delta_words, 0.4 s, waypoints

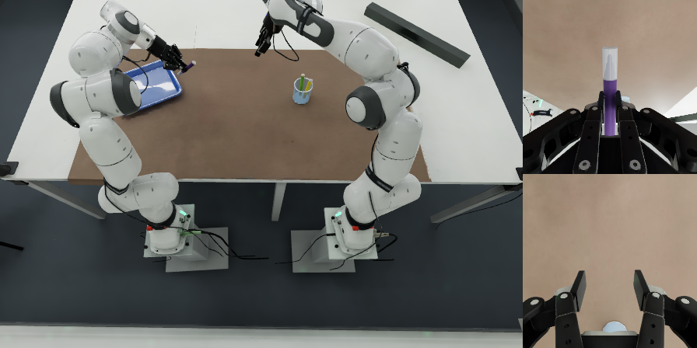R -14 810 920, -45 89 0, 5 3 100, 55. L -339 914 923, 66 75 -9, 14 0 99, 15. Camera 1105, 0 91 41, 100 0 0

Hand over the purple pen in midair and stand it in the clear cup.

R left 136 down 8 near 11 tipaway 2 cw 2 tipleft 18 close 1 L right 87 up 10 near 12 tipnear 1 ccw 3 tipright 3 close 15
